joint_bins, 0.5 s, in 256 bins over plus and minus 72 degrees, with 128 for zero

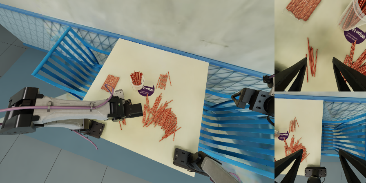R joints -12 75 91 -80 -5 -11, 275 -356 317, 46 -1 -89, 0 -100 1, 90. L joints -64 83 47 -53 -26 -97, 165 138 93, 40 17 -90, 54 -84 8, 61. Camera 40 12 699, 36 11 -93, 29 -96 0

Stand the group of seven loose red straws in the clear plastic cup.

128 128 128 128 128 128 255 128 128 117 141 137 128 177
